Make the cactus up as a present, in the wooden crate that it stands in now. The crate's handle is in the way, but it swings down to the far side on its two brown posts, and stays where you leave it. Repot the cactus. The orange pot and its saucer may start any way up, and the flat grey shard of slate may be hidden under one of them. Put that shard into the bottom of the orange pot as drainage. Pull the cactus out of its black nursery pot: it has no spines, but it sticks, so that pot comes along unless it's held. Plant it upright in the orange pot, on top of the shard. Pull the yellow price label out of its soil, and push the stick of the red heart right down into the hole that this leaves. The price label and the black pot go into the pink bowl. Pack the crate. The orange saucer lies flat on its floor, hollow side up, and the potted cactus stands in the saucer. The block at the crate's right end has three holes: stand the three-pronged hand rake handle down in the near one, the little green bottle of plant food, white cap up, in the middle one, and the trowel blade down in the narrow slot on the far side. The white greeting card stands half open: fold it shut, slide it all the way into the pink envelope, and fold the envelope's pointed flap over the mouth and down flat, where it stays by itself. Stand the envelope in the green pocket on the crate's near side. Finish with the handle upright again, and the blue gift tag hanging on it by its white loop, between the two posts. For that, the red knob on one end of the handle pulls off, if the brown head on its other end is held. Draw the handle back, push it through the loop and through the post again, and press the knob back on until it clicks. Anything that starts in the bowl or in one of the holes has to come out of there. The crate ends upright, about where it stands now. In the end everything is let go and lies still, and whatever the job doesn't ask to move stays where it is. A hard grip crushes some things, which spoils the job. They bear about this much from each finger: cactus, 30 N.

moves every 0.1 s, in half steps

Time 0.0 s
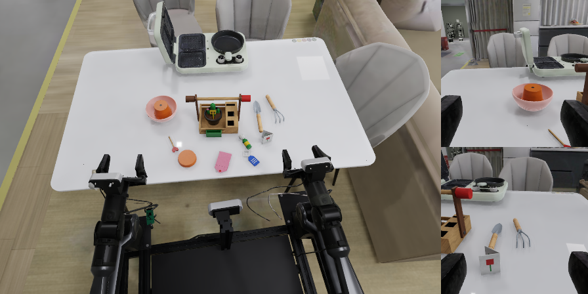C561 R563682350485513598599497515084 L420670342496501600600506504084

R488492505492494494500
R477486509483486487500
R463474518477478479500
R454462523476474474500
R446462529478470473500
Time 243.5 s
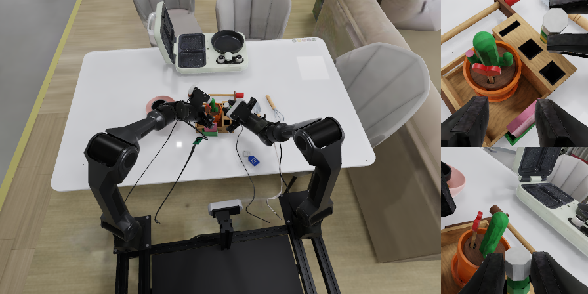C561 R504692405437525574563460567019 L486696399540576550575504433037

R510492505
R508496504
R506498502
hold
hold
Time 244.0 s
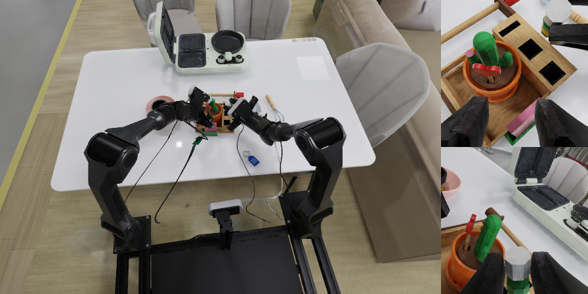C561 R505691406438524575563459566019 L486696399540576550575504433037

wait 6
R490502501502500504490 L498500500500506500500
R484502505505498508490 L496500500500512500500
R478502507507498512490 L496502500500514502500
R476504506507498512490 L494504498498514502500
R478502507507498510490 L496506496496514502500
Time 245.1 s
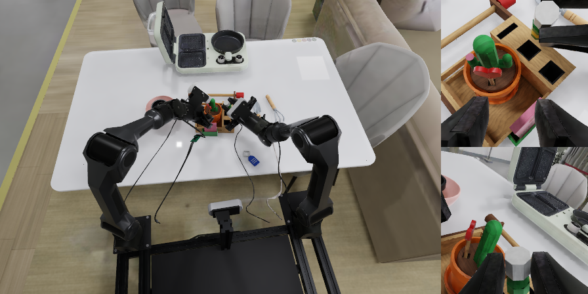C561 R503691407436518575565461565019 L485695400544575549570505429037

R484500503506498506490 L494506496496524502500
R490500501 L494504496496532502500
R492500501 L494504496496538502500
R492500501 L497506492494540500500
R492500501 L501506490494530500500
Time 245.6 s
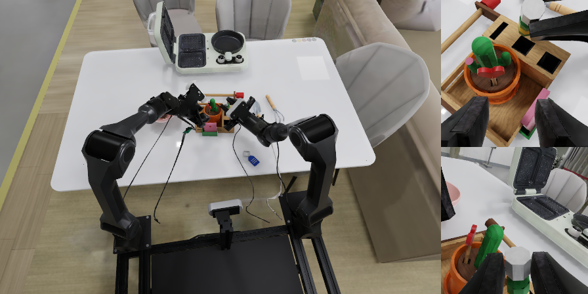C561 R502691408436516575566461565019 L483695400551576541555508417037

R494500500 L505508488492518497500
R496500500 L509506489492508496500
L509506489492506496500
L509506489492506496500
L509506489490504497500
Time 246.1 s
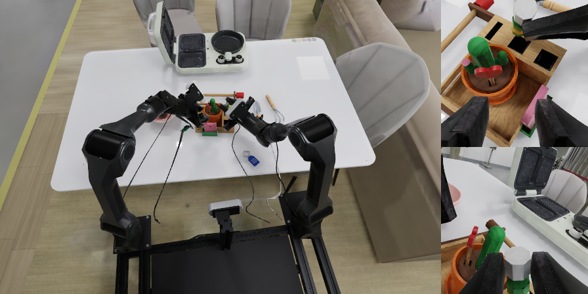C561 R501691408435515575566461565019 L484695400553576538551507414037

L507506490492504497500
L504504492494502498500
L502502496
hold
hold
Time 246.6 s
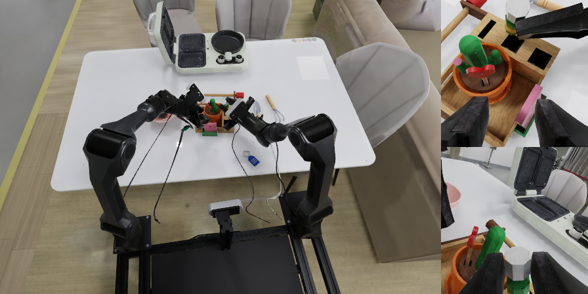C561 R501691408435515575566461565019 L485696399554576535550504413037

hold
hold
R500508500
R498518500
R498524500
R500526500
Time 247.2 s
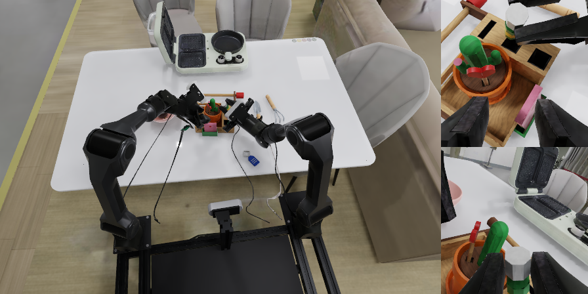C561 R501694408435515575566461565019 L485695399554576535550504414037

R500518498
R502514498
R502514498
R502516498
R502518498
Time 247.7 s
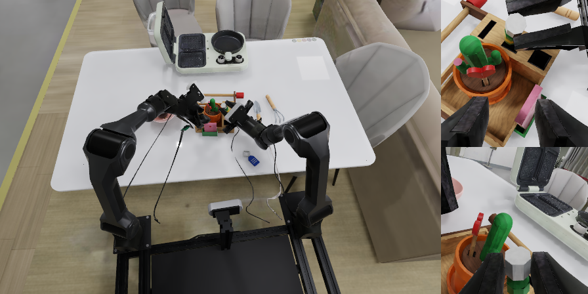C561 R501697408435515575566461564019 L485695399554576535550504414037

R502516498
R502514496
R502510496
R502506496
R502504496
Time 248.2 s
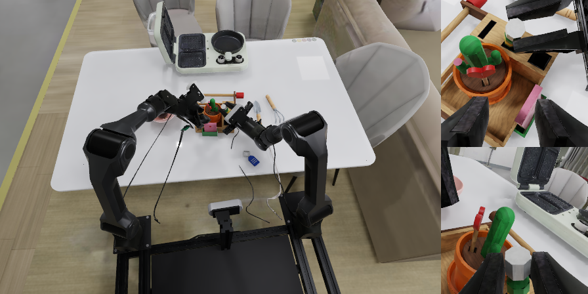C561 R501698408435514575566461564019 L485695399554576535550504414037

R502504496
R502506496
R502504496
R502504496
R502504498
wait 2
R496504496498500502490
R493504492
R491504491496500502490
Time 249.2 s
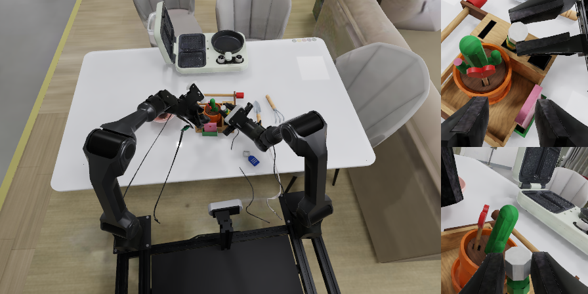C561 R501699407435515575566461565019 L485695399554576535550504414037

R491502491
R492500494
R492502494
R494502496494498506490
R496500498489496509490
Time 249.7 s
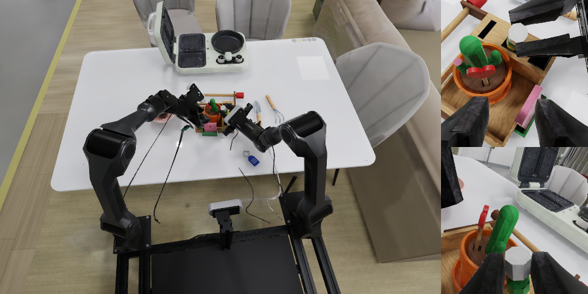C561 R500699407436515576567463564019 L485695399554576535550504414037

R500500500485496513490
R500502502483496517490
R500502502481496517490
R500502502481496517490
R502504504481496517490
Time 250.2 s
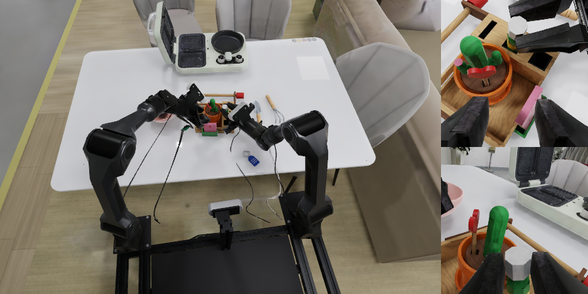C561 R501699408435515574571476567019 L485695399554576535550504414037

R502506504481496517490
R502508506481496517490
R501508508481496515490
R501510508481496515490
R501512508481496515490
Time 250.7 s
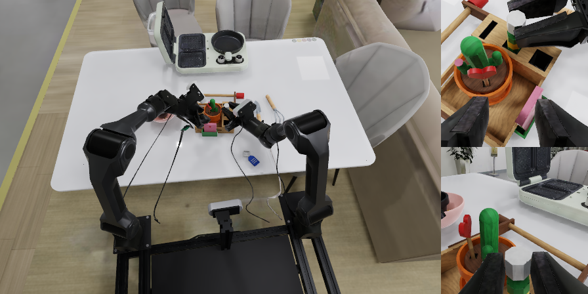C561 R503699409432515572572494569019 L485695399554576535550504414037

R502516506485496511490
R502518506487496509490
R498520504492498505490
R496520502496498504490
R496512502
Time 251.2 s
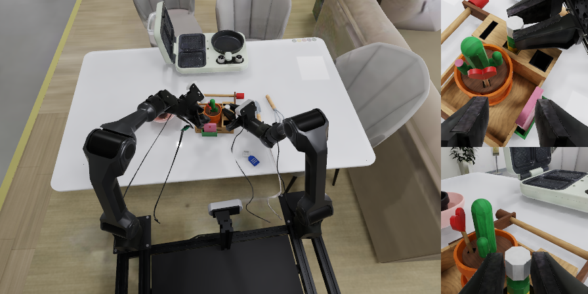C561 R503703409431516571572502570019 L485695399554576535550504414037

R498506502
hold
hold
R496500502
R496500502
R496500502
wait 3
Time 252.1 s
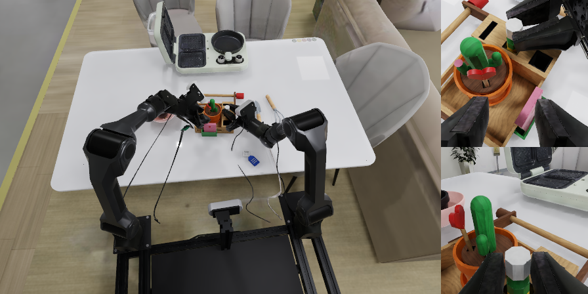C561 R503703410431516570571502570019 L485695399554576535550504414037

hold
hold
hold
R500500500500500500514 L493474512504504504500
R500500500500500500514 L489448523507510508500
R500498500500500500509 L487450523507510508500
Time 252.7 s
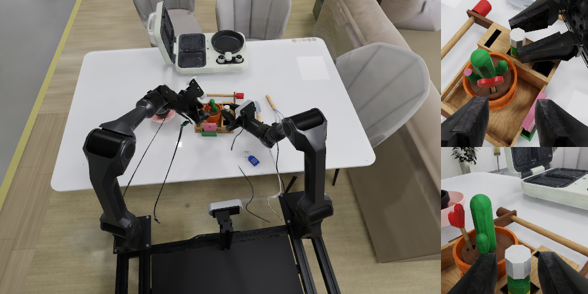C561 R503704410430516570571503570031 L484690401554576535548507412037

R502496500 L476460537511514515500
R502496500 L467472550513518523500
R502496500 L471482542511514519500
L469496548511514523510
L466508560514518527510
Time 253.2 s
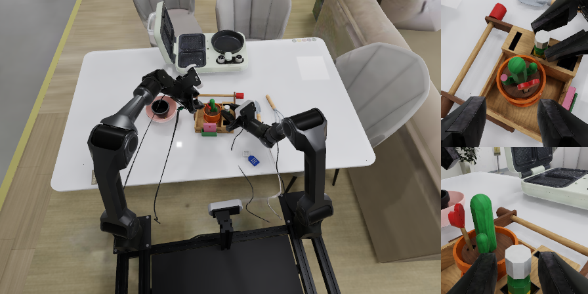C561 R503704410430516570571503570031 L479686410549580534537517409044

L468510556514518525505
L464512560516518527500
L462508566518520529500
L468502556517516523500
R513496487 L464502560516518525500
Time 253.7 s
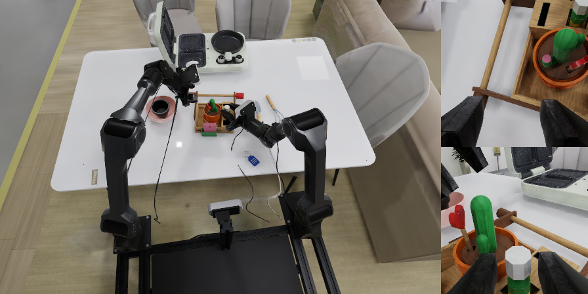C561 R503703409430516570571503570031 L473691422539585535520529406046

R526496474 L460502568518520527500
R523498477 L469496550517516521500
R529490482500504496500 L471512544515512521500
R535482482501506492500 L473526546515510521500
R531484486501506492500 L479520541515508517500
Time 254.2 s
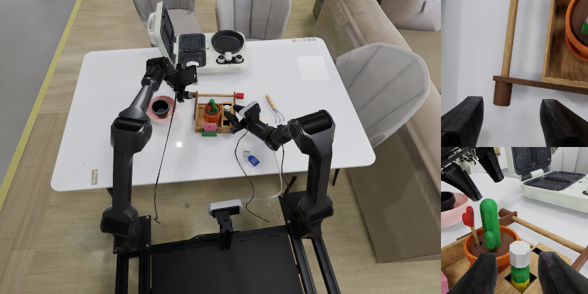C561 R507699405431516571572501570031 L468699432532588535506536407046

R532480494499510488500 L480532537513506515500
R534474498495516482500 L480538537515506515500
R530480500495516484500 L484522535517504513500
R534474498493518484500 L488498529515502509500
R539470492489520481500 L491478521514500505500
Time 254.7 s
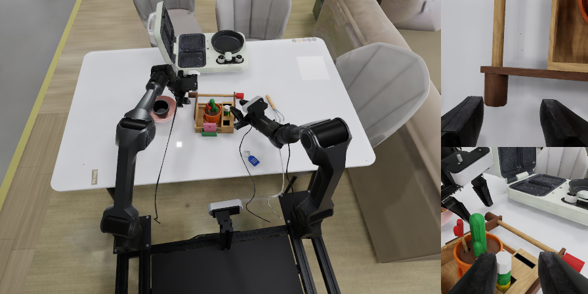C561 R513690404439522576577493564031 L466711435527590535500536407046

R545462483487522481500 L495468518514500503500
R548460477485524483500 L495464516514500503500
R548468467481524485500 L495466516514500503500
R549474459479522487500 L495466516514500503500
R547482449477518490500 L497466514512500501500
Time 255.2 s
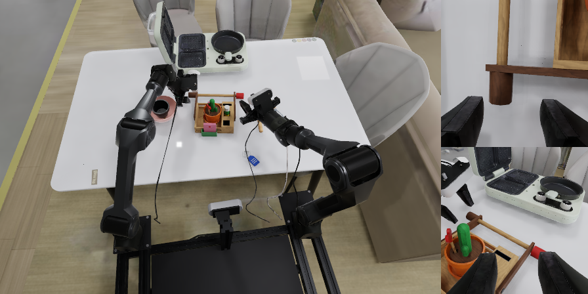C561 R522677399452530582584489553031 L465710436526589536499538407046

R546488443474516492500 L497472508510500501500
R540496434472514494500 L500482504
R536502430470512494500 L498494502
R525516449474508494500 L500504500
R519526453474504494500 L500508498
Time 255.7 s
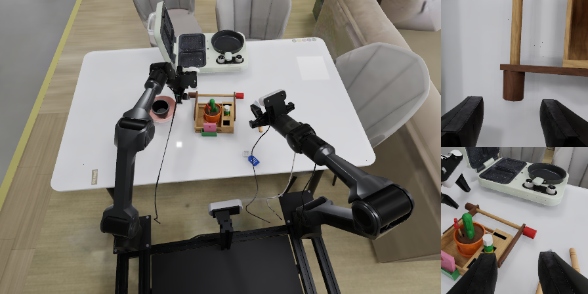C561 R530668385460539583589493546031 L465706437526588541499542409046

R515530455476502494500 L500506498
R515530455476500494500 L500506498
R510530465478500495500
R506534470478500495500
R504536476480498495500
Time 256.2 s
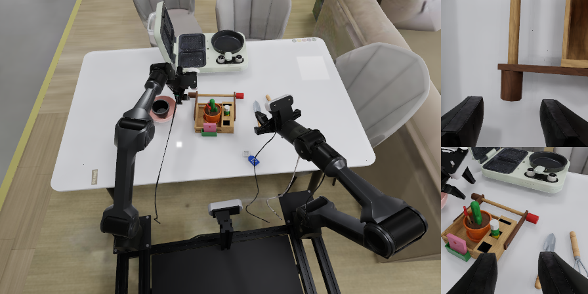C561 R533666375460545580589498546031 L465706437526588540499542409046

R503538482482498493500
R501538486482498493500
R501538488482498493500
R501538488482500493500
R501538488482500493500
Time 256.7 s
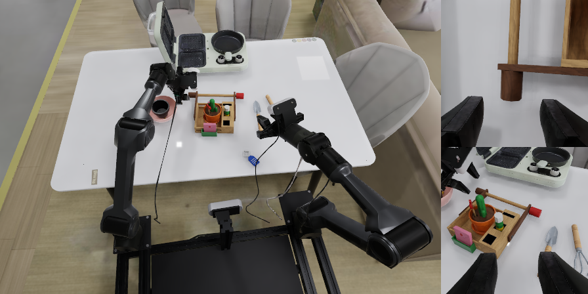C561 R534665371459547578589499546031 L465706437526588540499542409046

R501538492482500493500
R500540498484500493500
R498540504487498491500
R496538506486498493500
R496540508486500493500
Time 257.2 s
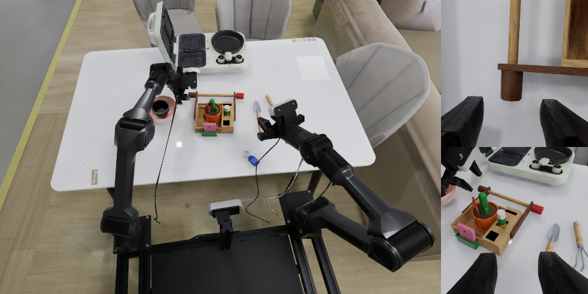C561 R534665369459548577588500547031 L465706437526588540499542409046

R497540508486500493500
R497536508488500493500
R498526504492500494500
R500516502494500496500
R500506500
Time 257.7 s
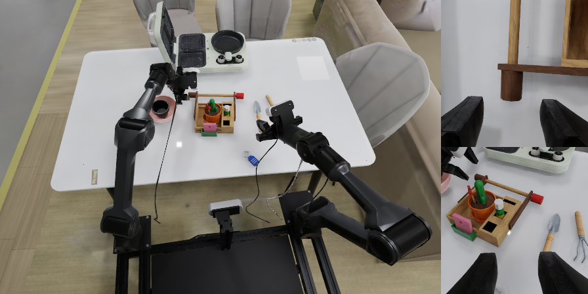C561 R534670370461553575589500546031 L465706437526588540499542409046

R500500500
hold
hold
R504484524510502497500 L505516508500500500494
R509470547523502491500 L513532519500500500494
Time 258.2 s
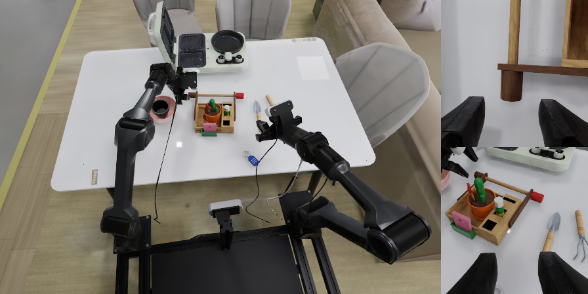C561 R534671371461554575588498547031 L465707438526588540499542409042

R514452569533502486500 L518544525
R515438579541502483500 L518550525
R512444565535500486500 L517538517
R508442563537498484500 L515526513
R508436569539496482500 L513518511
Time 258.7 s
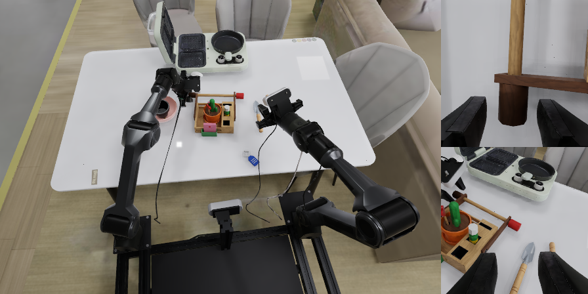C561 R536664385466542584587479545031 L467716442526588541499543410041

R507444555533496486500 L510510505
R503442554537492486517 L506504498
R498438558539490482517 L504500496
R492434564543484481508 L504498496
R488434563543480481500 L504496496
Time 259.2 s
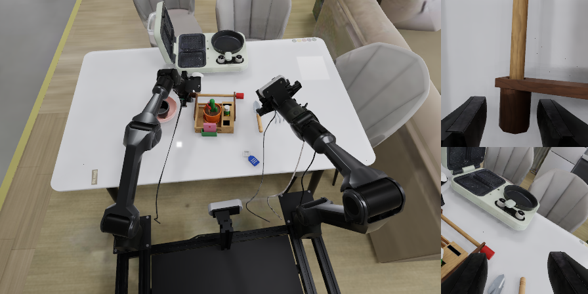C561 R536657399466529589579457544047 L468717443526587541499543410041

R480442555539474480500 L504498496
R477448549537472480500 L504498496
R474460538533468480500 L502500496498500500473
R474468532531466482500 L502500498498500500473
R476480525525464484500 L500500500500500500486
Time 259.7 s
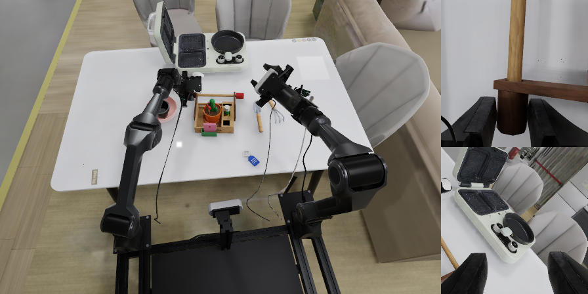C561 R531656410449519584558435550047 L468717443526588540499542409024

R479488519521464483500 L500500500500500500490
R483500511515464485500 L500500500500500500490
R486506505513464487500 L500500500500500500490
R492516497507464488500
R498520494505464488500
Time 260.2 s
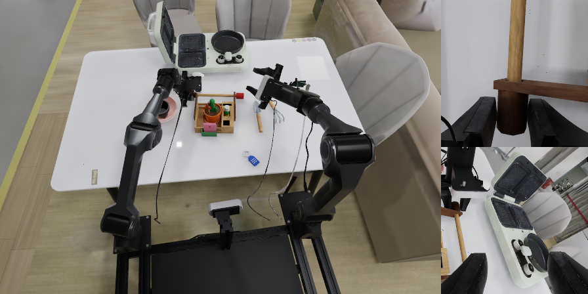C561 R525665412428524565530426560047 L468717443526588540499542409024

R507526486501464490500 L500480496502500500490
R511530483497466492500 L498460494504500498490
R517534479492468494500 L497438486508500499490
R521538477490470495500 L499420484512502499490
R523536481492480497500 L499408478514502499490
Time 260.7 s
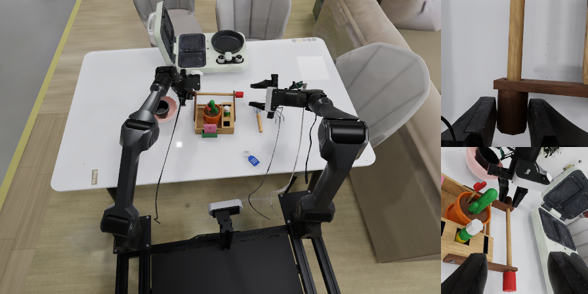C561 R526681406415536538502430572047 L467710439525588541500542409024

R521534489496490500500 L502408472516502499490
R514506499 L502418462514502499490
R510482507508506504500 L503426456514502499490
R507468510508508506500 L503438448514504499490
R505464510506510506500 L504448442514504501490
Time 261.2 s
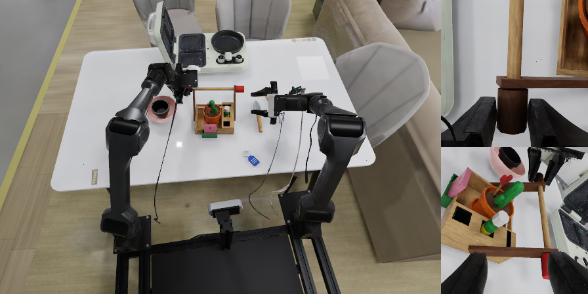C561 R527687404413539531496433574047 L467694430525584548502550413024

R507464510506510506500 L504460440512504501490
R507462510506510506500 L506472444512504501490
R505466510506510506500 L505484458510504503490
R503474508504508504500 L504494466508506503490
R502488504502506502500 L504498470506506502490
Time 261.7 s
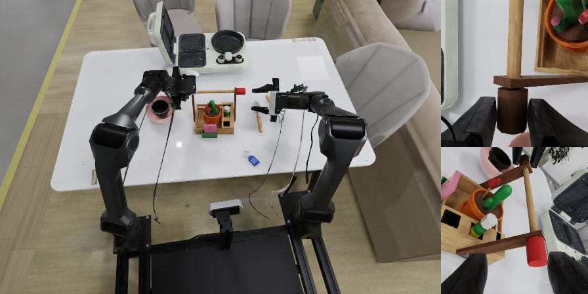C561 R528683405413536534500430572047 L467688420526581553503554416024

R502498502 L504502474506506504490
L503504478506506504490
L503506486506506504490
L503508488506506504490
L503508490506506504490
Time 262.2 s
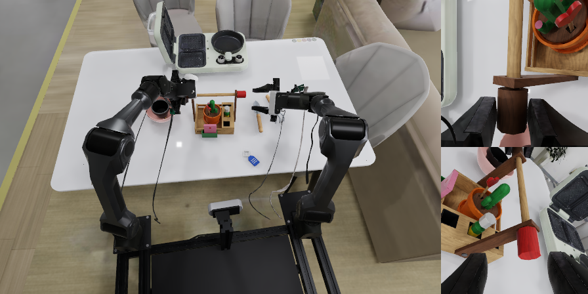C561 R528683406414536536501431572047 L467686415526580554503556417024

L503510490506506504490
L502510494504504504490
L502510496504504504490
L502510498504504504490
L502510502504504504490
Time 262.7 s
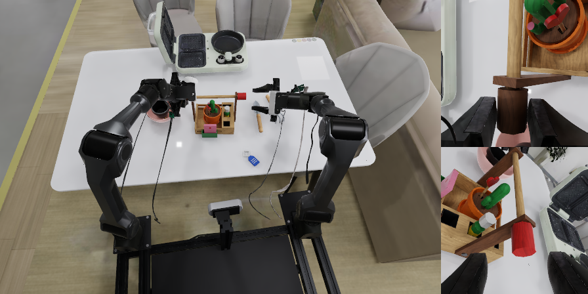C561 R528683406414536536501431572047 L467686412526579555503557418024

L502510506502504504490
L502512506502504504490
L502512506502504504490
L501510508502504504490
L502510506502504504490
L502510506
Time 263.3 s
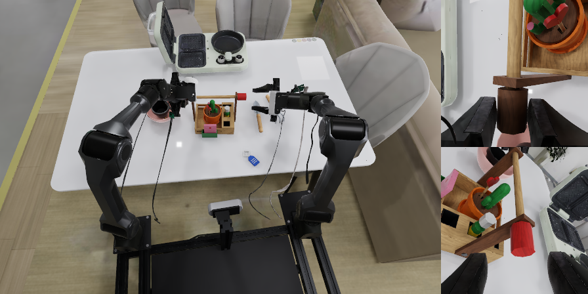C561 R528683406414536536501431572047 L467685412527579556502558418024

L502510506
L502510504
L502508502
L502504500
L500504498
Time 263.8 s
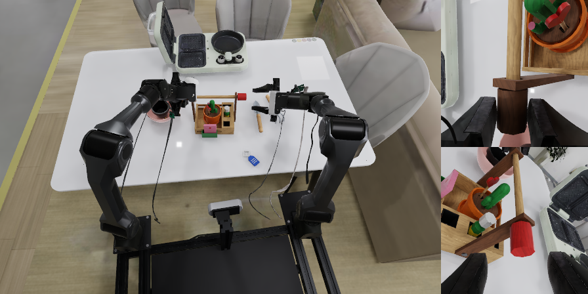C561 R528683406414536536501431572047 L467686413526578556500558419024

L500504498
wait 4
R485506511502500498492
R471510522502502494492
R473510522502502494495
R473512522
R475512522502502496500
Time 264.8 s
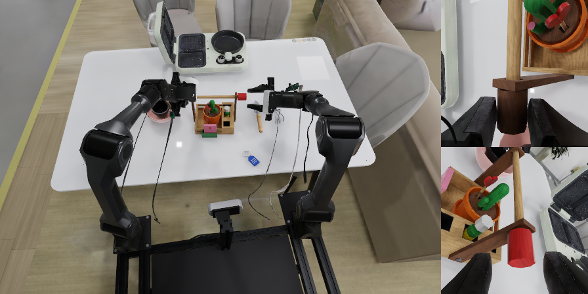C561 R524684408415537537500430571040 L467686413526578556500558419024

R476512525
R481510521502504496500
R481508517
R487506513
R487504513
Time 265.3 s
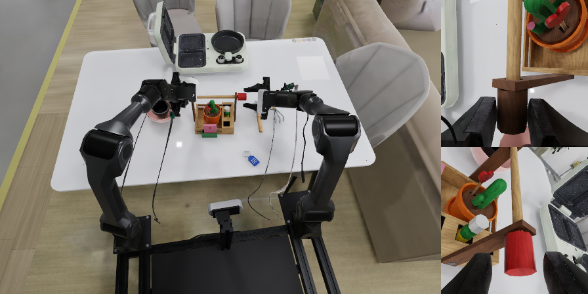C561 R520686411416539539501430571040 L467686413526579556500558419024

R487504513
R485506515
R487504513
R489502509
R494500508
